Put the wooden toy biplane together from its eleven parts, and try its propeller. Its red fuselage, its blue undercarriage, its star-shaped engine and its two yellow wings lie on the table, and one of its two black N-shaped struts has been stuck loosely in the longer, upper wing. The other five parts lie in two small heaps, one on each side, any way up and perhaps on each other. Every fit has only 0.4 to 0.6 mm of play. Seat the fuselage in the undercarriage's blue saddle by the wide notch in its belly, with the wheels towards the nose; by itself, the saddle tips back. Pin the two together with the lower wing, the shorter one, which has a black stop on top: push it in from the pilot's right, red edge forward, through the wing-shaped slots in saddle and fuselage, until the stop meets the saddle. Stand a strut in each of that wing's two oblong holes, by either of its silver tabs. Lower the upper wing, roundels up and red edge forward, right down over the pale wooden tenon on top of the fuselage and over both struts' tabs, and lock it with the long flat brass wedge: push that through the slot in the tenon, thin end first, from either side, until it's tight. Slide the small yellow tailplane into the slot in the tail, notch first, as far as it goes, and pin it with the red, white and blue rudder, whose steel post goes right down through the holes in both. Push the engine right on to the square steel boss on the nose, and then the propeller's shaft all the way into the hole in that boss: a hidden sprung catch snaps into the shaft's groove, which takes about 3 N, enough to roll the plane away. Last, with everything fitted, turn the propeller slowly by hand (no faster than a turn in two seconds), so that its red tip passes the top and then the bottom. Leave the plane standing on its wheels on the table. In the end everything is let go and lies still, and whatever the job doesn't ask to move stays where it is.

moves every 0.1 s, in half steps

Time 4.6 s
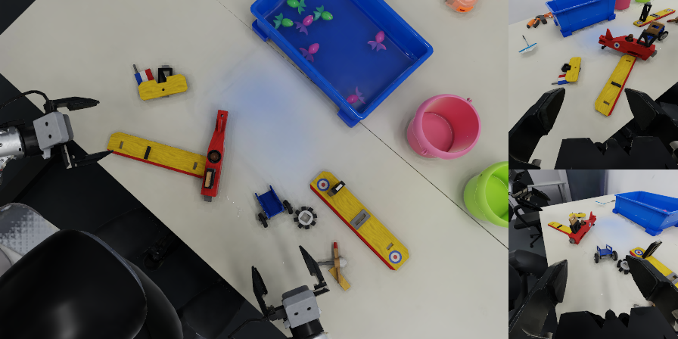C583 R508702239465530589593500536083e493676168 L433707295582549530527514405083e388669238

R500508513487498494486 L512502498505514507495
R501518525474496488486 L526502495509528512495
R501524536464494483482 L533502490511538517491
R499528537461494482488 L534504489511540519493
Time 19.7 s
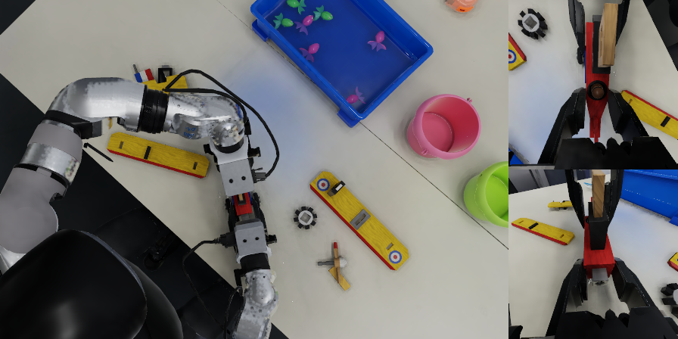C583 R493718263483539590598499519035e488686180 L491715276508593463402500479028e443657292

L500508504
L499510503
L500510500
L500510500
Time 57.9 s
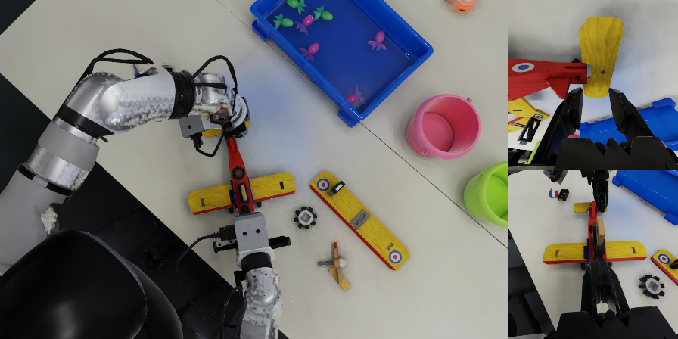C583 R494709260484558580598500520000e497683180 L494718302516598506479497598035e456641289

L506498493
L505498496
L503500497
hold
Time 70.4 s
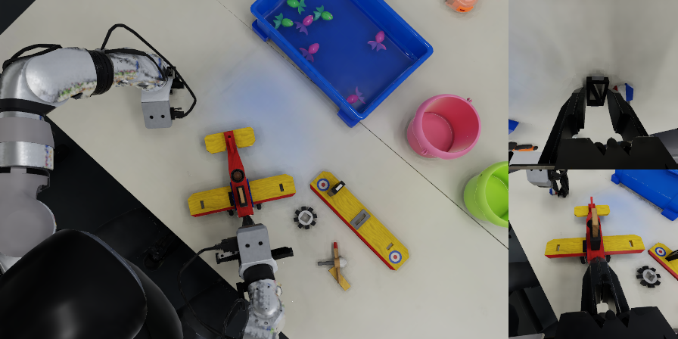C583 R495709256484558580598500520000e496681176 L455726323498598518400499497028e430646296

L500500500500500500473
L500500500500500500473
L500500500500500500473
L500500500
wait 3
L502476493497496497490
L502452489493492492490
L507446474486484484490
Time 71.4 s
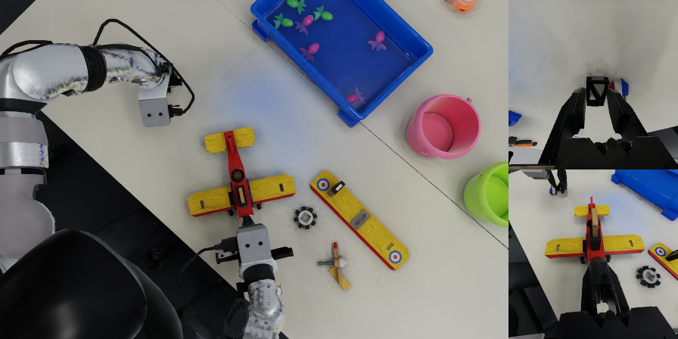C583 R495709256484558580598500520000e496681176 L455721322501599516400502493028e427643296

L514456463481480477490
L519462454477476472490
L522462456478474470490
L525462457478474470490
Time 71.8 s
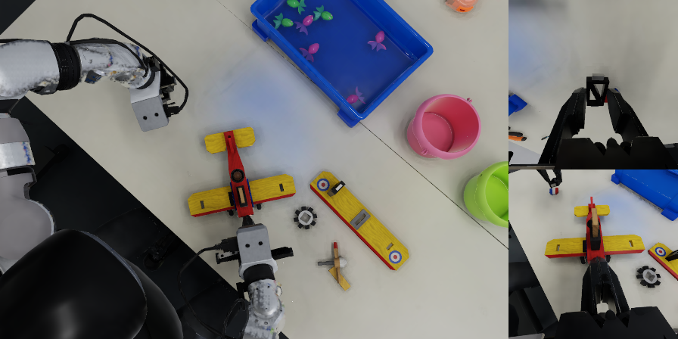C583 R495709256484558580598500520000e496681176 L455715315514599504404514476028e420638295

L525462459478474470490
L526464456478474470490
L526466456478474470490
L526470454478474470490
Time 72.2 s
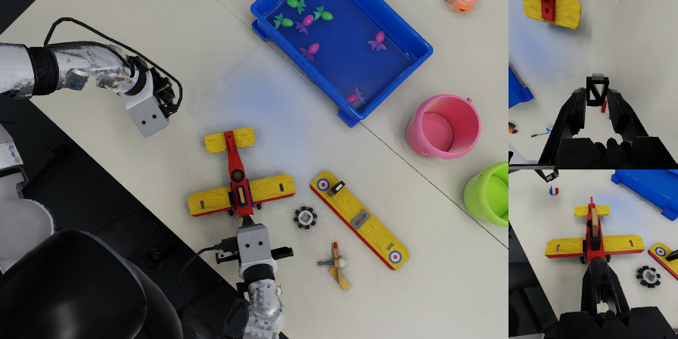C583 R495709256484558580598500520000e496681176 L458710308531595495413526457028e413636293

L526472454478474470490
L522476451478474470490
L522480451478474470490
L524484450478474470490
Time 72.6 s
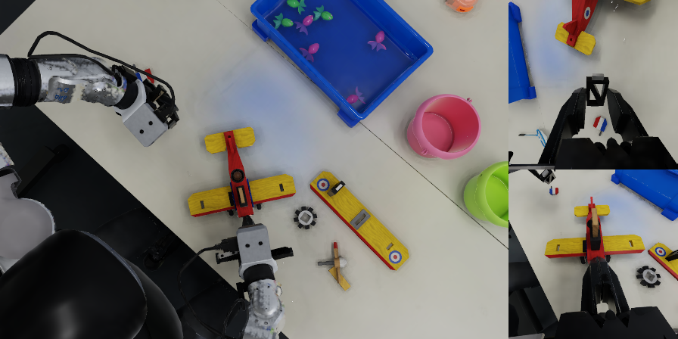C583 R495709256484558580598500520000e496681176 L461706300548587490427534440028e408635290

L524486449476474470490
L521490447476472470490
L519492446477472472490
L520494446476474470490
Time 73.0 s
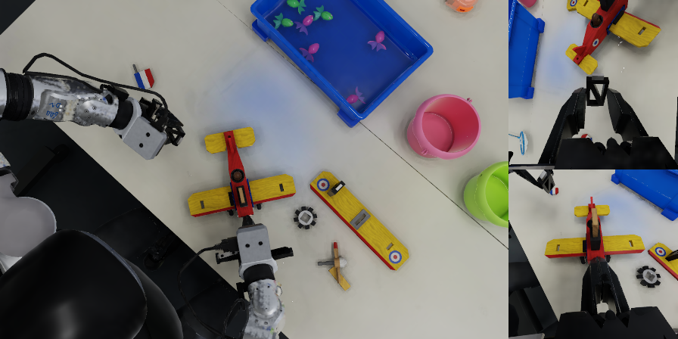C583 R495709256484558580598500520000e496681176 L465706291564576490446536424027e406635289

L521494447476474470490
L521494447476474470490
L520492446476474470490
L519492446476474470490e496532500
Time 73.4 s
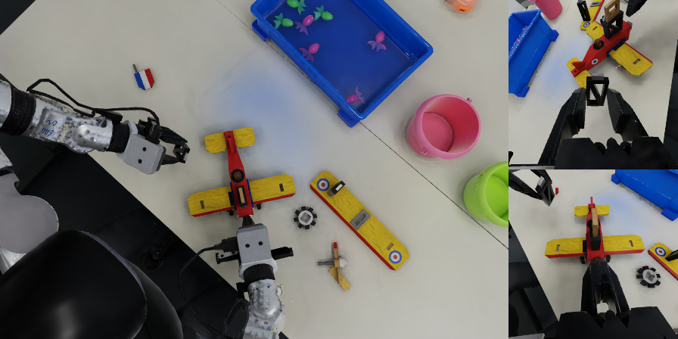C583 R495709256484558580598500520000e496681176 L467706283577563493466532412027e406639289

L517492449476474470490e496538501
L526484454479476467490
L529480457481476465490
L521486454479476467490
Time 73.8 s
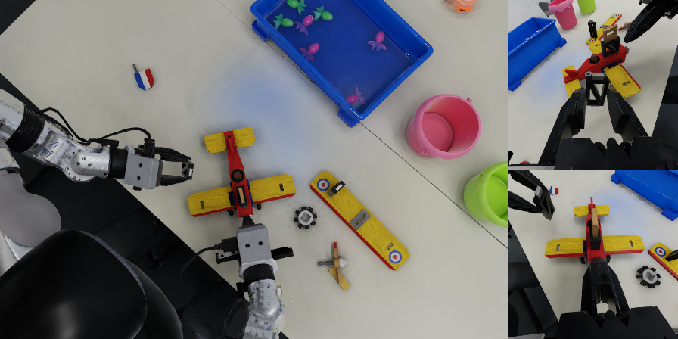C583 R495709256484558580598500520000e496681176 L471706275587548500487523404027e406647289

L517488453477476468490
L513490459480474469490
L513488459480474469490
L512486464481476471490
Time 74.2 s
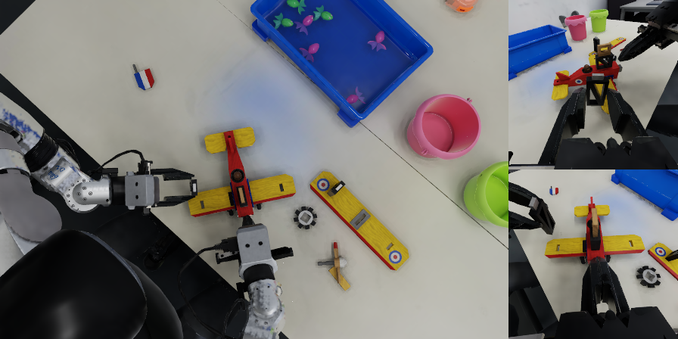C583 R495709256484558580598500520000e496681176 L474706267594533510507511401027e408658288

L512488468482480475490
L507488474485484478490
L505496479490488485490
L503502484493494488490
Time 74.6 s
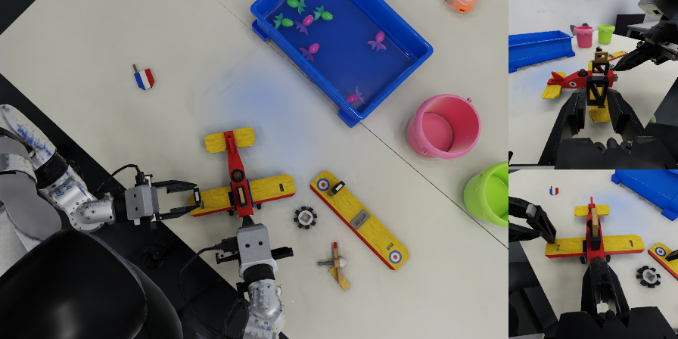C583 R495709256484558580598500520000e496681176 L476706264595524518518503402027e409667284

L501506487495496491490
L499506485495496491490e492522479
L500506483493496492490e492522479
L501502487495498493490
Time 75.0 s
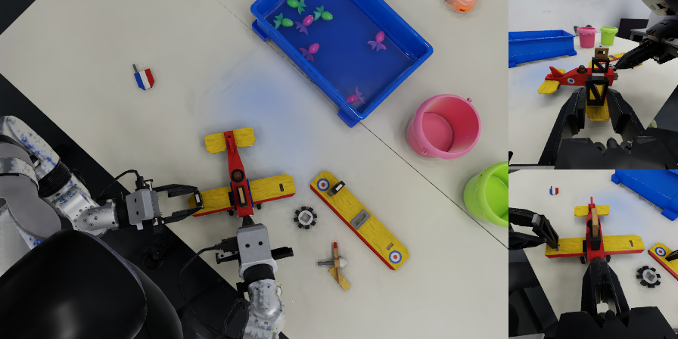C583 R495709256484558580598500520000e496681176 L476709263595521522522500402027e409670282

L502496489496502495490
L498494488
L497494486
L497494486
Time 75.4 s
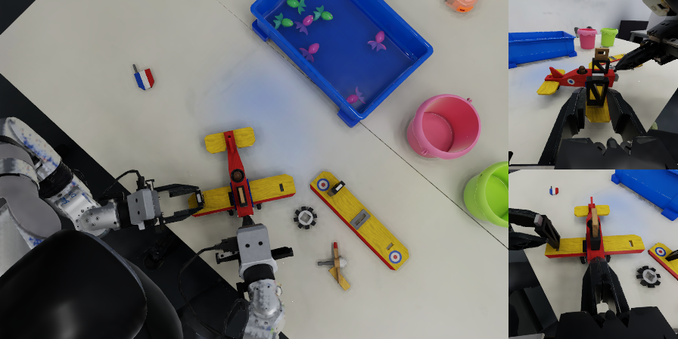C583 R495709256484558580598500520000e496681176 L476709263595520522522500403027e410671281

L498494488
L498494488
L497496492
L499498496
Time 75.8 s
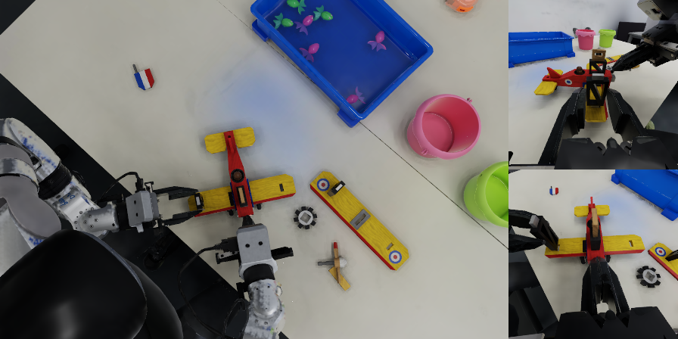C583 R495709256484558580598500520000e496681176 L476708262596520521521499402027e409671281

hold
hold
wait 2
L500502500501500497490
L502502499
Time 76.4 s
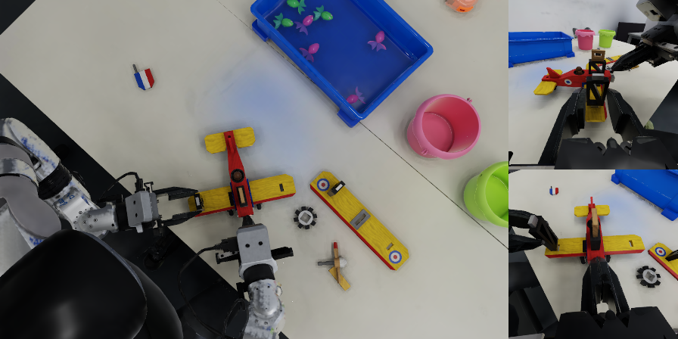C583 R495709256484558580598500520000e496681176 L476708261596520520521498402027e409671281

hold
L502502499
hold
hold
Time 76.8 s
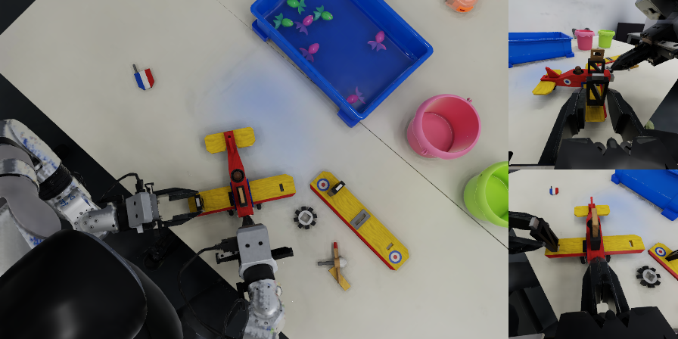C583 R495709256484558580598500520000e496681176 L476708261596519520521499402027e409672281

hold
hold
L500504500
L500506500
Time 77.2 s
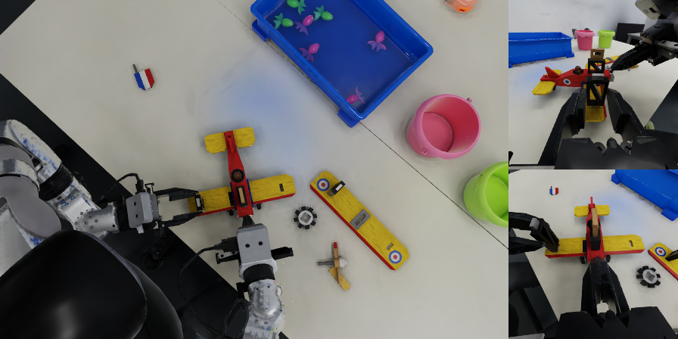C583 R495709256484558580598500520000e496681176 L476709261596519520521498402027e409672281

L500508500
L500508500
L500506500
hold
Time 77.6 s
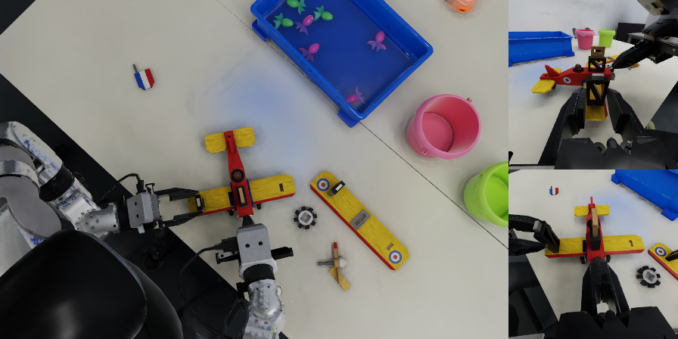C583 R495709256484558580598500520000e496681176 L476710261596519520521499402027e410673280

hold
hold
L500506500
L501510502500502500490
L501508502
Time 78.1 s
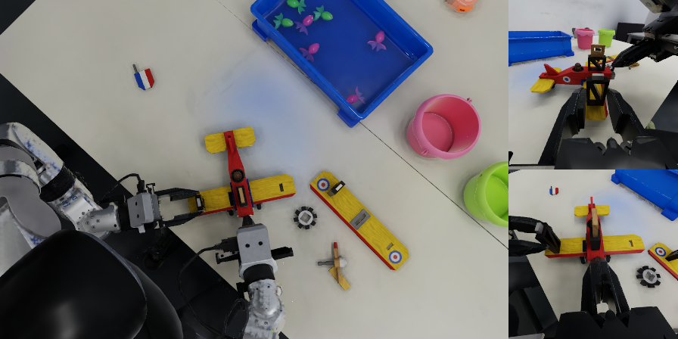C583 R495709256484558580598500520000e496681176 L476710261596518520520499402027e410673280

L501504502
hold
hold
L501502502500500500519
L501502502500500500519
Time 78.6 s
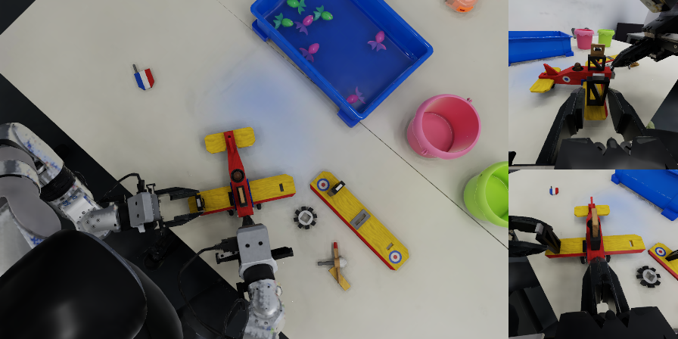C583 R495709256484558580598500520000e496681176 L476711261596518519520499402036e410673280

L501502502500500500514
hold
hold
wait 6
L473496495
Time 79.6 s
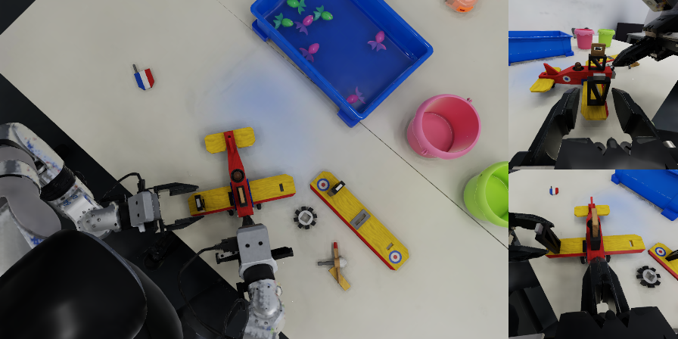C583 R495709256484558580598500520000e496681176 L476711261596518520520498402044e410672280

L445490490501500502500
L445492501509508514500
L464494513513516523500
L479504523516520532500
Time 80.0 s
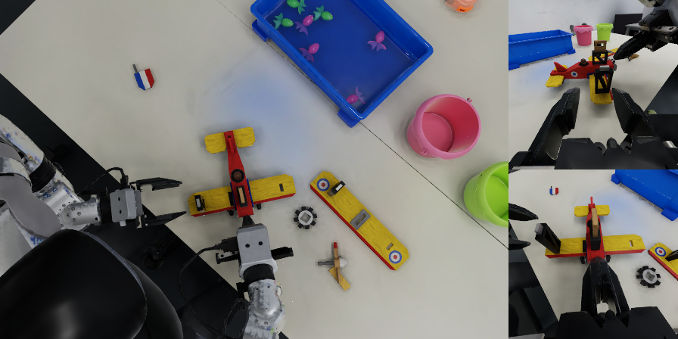C583 R495709256484558580598500520000e496681176 L468709264596525516514507401044e405665283

L481512524516518537500
L482514526516516539500
L481514528516516539500
L479516529515516541500
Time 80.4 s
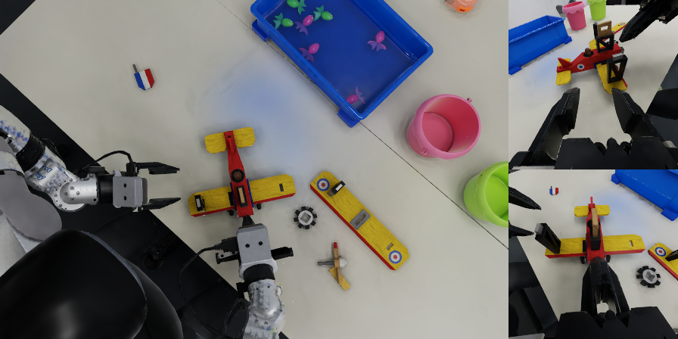C583 R495709256484558580598500520000e496681176 L466711270589544509500521402044e405654287

L479516531515518541500
L479516531517518541500
L476516534516516539500
L475516537516516539500
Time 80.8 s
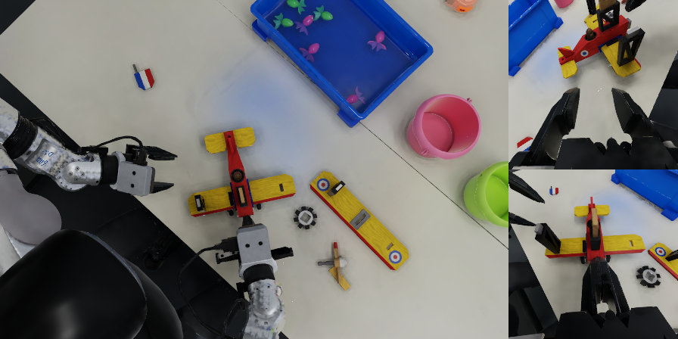C583 R495709256484558580598500520000e496681176 L463713277578562505483530406044e404645288

L477514541518516538500
L480512544518516538500
L479512546519516540500
L476512550521516539500
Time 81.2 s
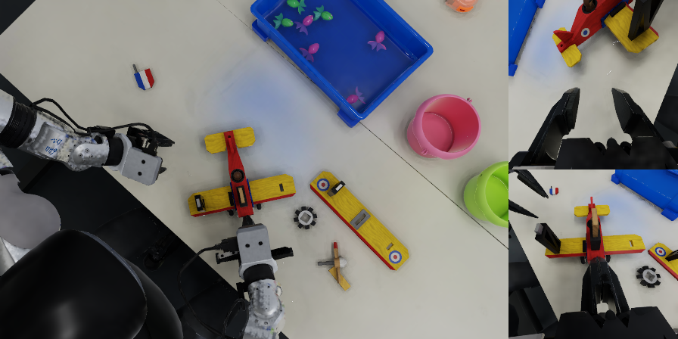C583 R495709256484558580598500520000e496681176 L459714284563578505465534413044e405641289

L474512552521516539500e500494500
L475510554522516537500
L482504562526516535500
L486502567528518535500
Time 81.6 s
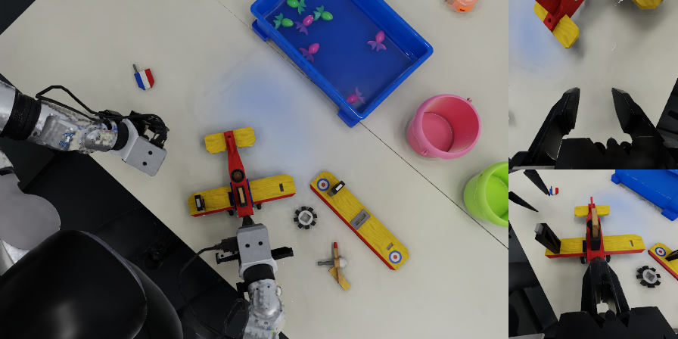C583 R495709256484558580598500520000e496681176 L455716291544589507448532421044e406640289

L482506562526518535500
L481506563526516535500
L482504562526516535500
L480504561526516535500
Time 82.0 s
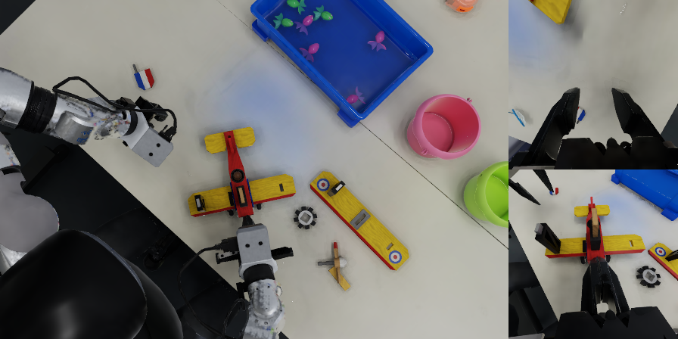C583 R495709256484558580598500520000e496681176 L452718299525596514432528433044e411641292

L480502561526516535500
L482502560526516535500
L484500559526516535500
L482500560526516535500
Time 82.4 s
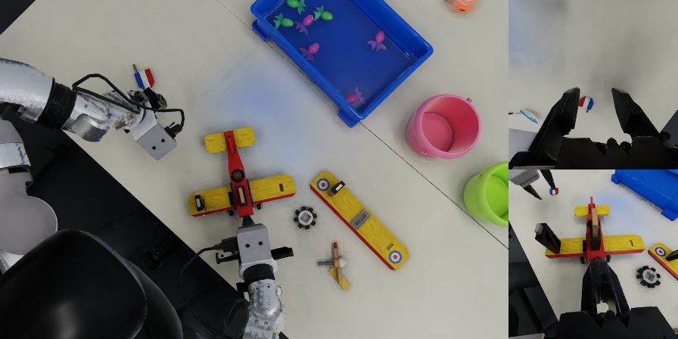C583 R495709256484558580598500520000e496681176 L450719307507597523418518445044e416642294

L483498558528516535500
L488496543521510522500
L490494542518508519500
L493494539518508519500
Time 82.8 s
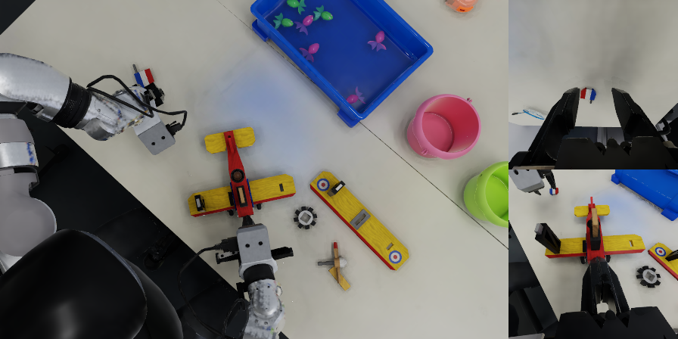C583 R495709256484558580598500520000e496681176 L447720312493595532412509454044e421643295

L497494539518510519500e518510504
L497494531515506512500e507508502
L501492532514504508500
L505490530514506508500
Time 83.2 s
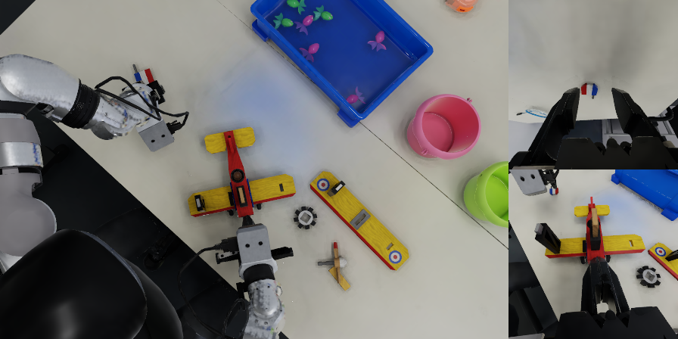C583 R495709256484558580598500520000e496681176 L446720315486592537409503459044e424645296

L501492532515506512500
L499492532515506512500
L501492532514506510500
L502490527510502505500
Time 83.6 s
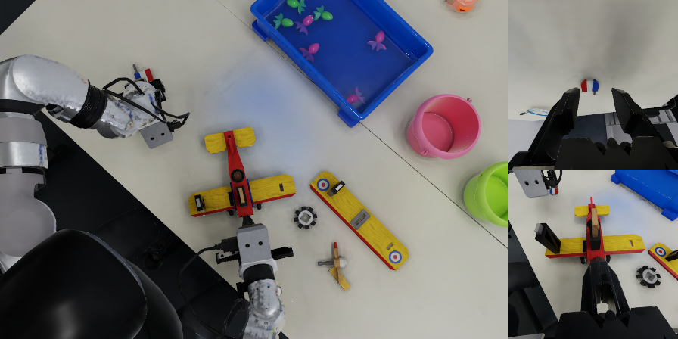C583 R495709256484558580598500520000e496681176 L445720318481589542407497463044e427646296

L506490521507500502500
L508490516506500498500
L507490514506500498500
L507490514506500498500
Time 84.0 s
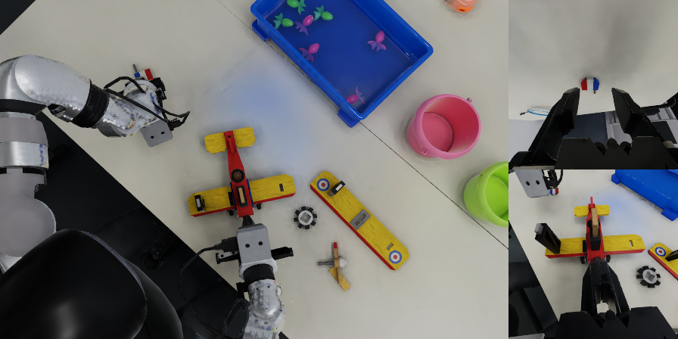C583 R495709256484558580598500520000e496681176 L445720319480588543407497464044e427646296

L507490514506500498500
L504494511
L505496507
L503496503
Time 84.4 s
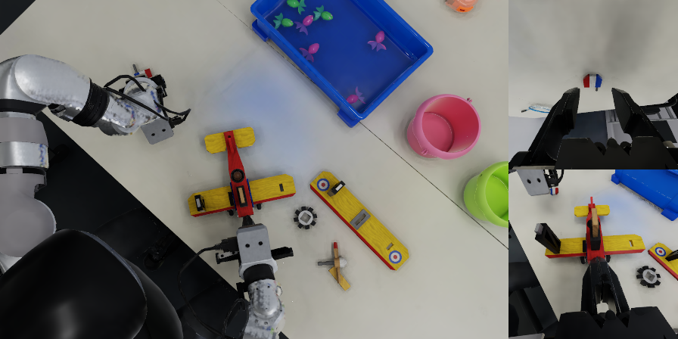C583 R495709256484558580598500520000e496681176 L445719320480587545407498464044e427645296

L503498501
hold
hold
hold
L499510509501500497500
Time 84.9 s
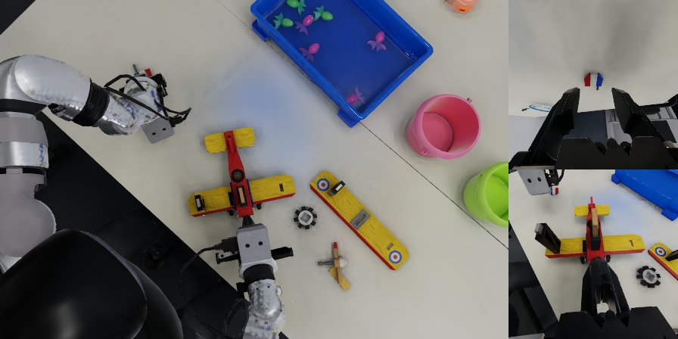C583 R495709256484558580598500520000e496681176 L445719320480587545407498463044e427645296

L495518517
L494522519
L497518514502500499500
L496512508
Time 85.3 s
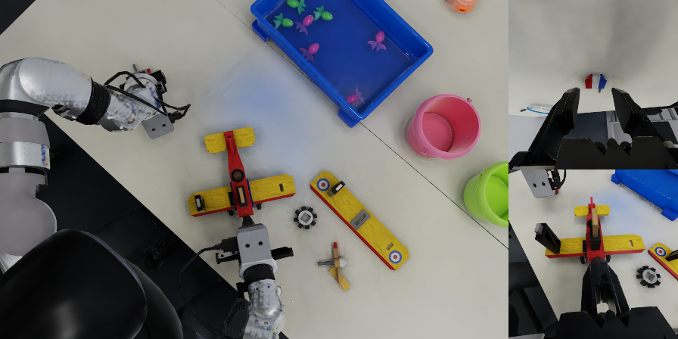C583 R495709256484558580598500520000e496681176 L445722323482587547407500464044e427647296

L498512505
L496514506
L496518506
L494518507
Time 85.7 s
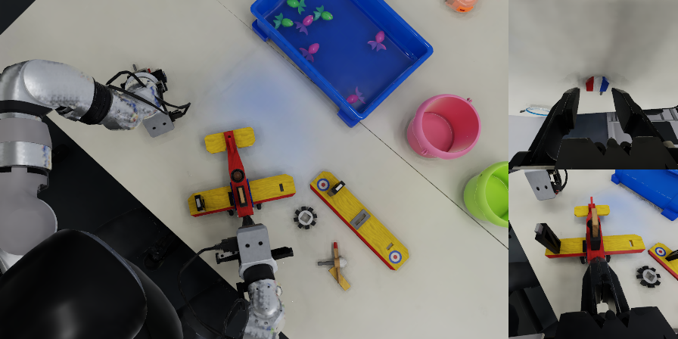C583 R495709256484558580598500520000e496681176 L445724325482586547407500464044e428649296

L495514504
L496508501498498501494
L497504499498498501494
L497504497
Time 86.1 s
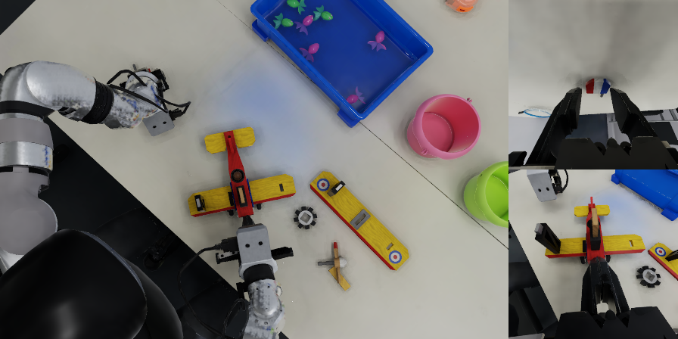C583 R495709256484558580598500520000e496681176 L444725325482586547407500464039e428650296

L497504497
L497504497
L497502499
L497502499500500500461
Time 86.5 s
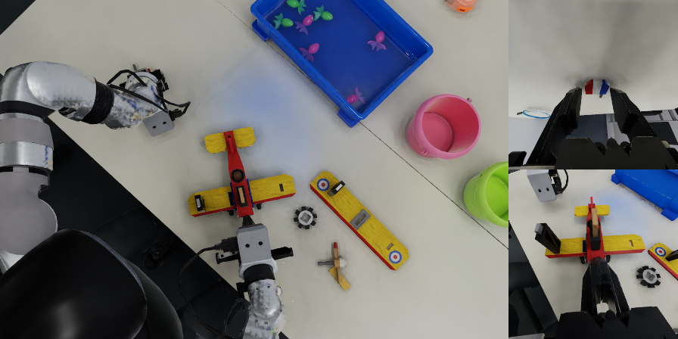C583 R495709256484558580598500520000e496681176 L444725325481586547407499463036e428650296

L499502498500500500461
L500500500500500500469
L499500498500500500469
L499500498500500500469
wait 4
L503480497496498495490
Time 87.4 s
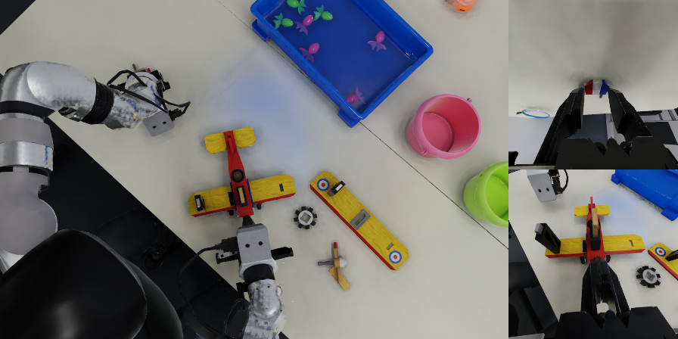C583 R495709256484558580598500520000e496681176 L444725325481586547407500463032e428649296

L509458495491496493490
L522460485483490483490
L533476475474488476490
L538486471470486471490
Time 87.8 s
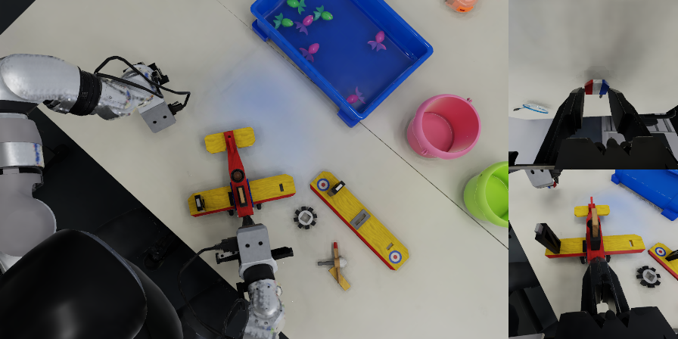C583 R495709256484558580598500520000e496681176 L446720323487592537410505456032e424644296

L543484473471486468490
L548482474473484467490
L549480476473484467490
L549480478473484467490
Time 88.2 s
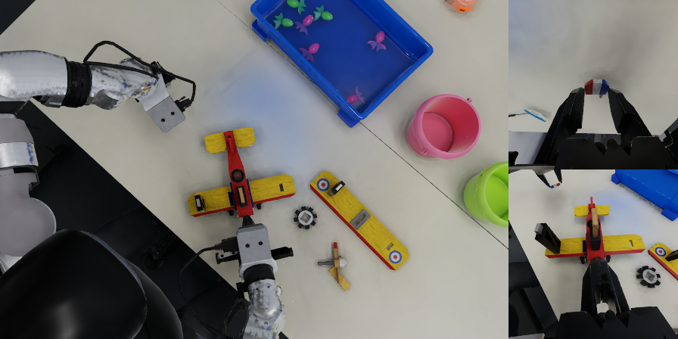C583 R495709256484558580598500520000e496681176 L453718318501598520416512446032e421642295

L547480478472482465490
L548480474472482465490
L550476475472482465490
L552474474472484465490
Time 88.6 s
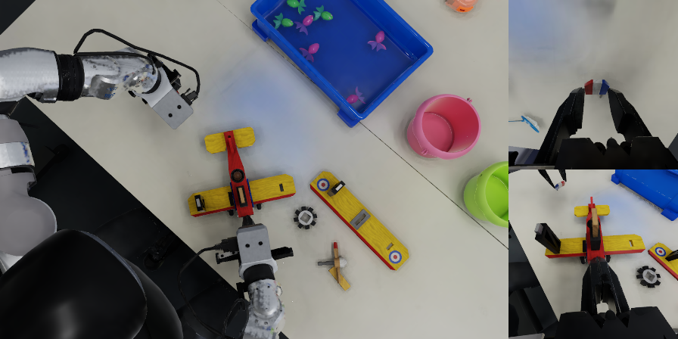C583 R495709256484558580598500520000e496681176 L459716313518598504426516435032e419642295

L553474476472482465490
L555474475472482465490
L555472475473482467490
L553470476474482465490
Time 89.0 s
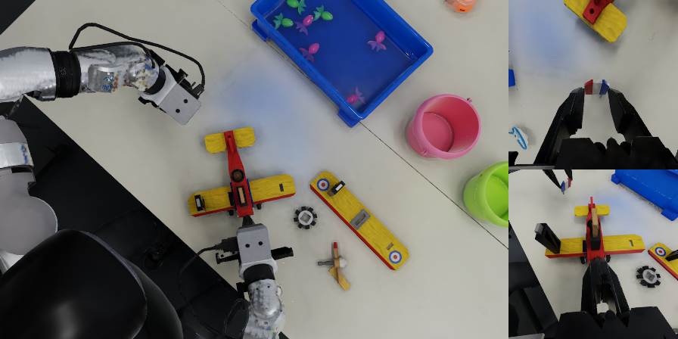C583 R495709256484558580598500520000e496681176 L467713308535593491436516425032e418643295

L553470476474482465490e488516496
L554470478474482465490e488520496
L557466481474482465490
L560462482475482462490
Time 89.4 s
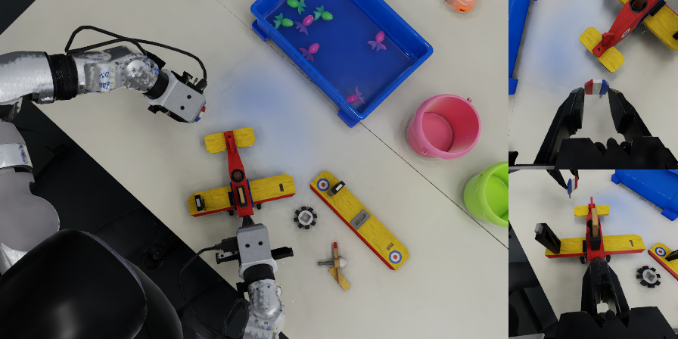C583 R495709256484558580598500520000e496681176 L474711303552583481448513415032e416646294

L553464481473482463490
L551466481473482463490
L549466482473484463490
L537472491482488475490
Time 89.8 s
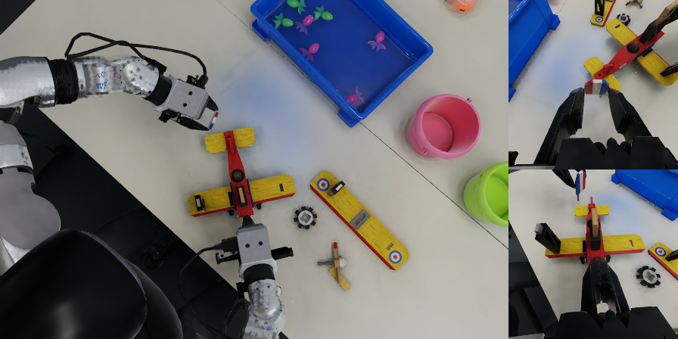C583 R495709256484558580598500520000e496681176 L480708298568569475459507409032e415649293

L534474494485490478490
L531476493485490478490
L531476491485488476490
L525478497491492482490
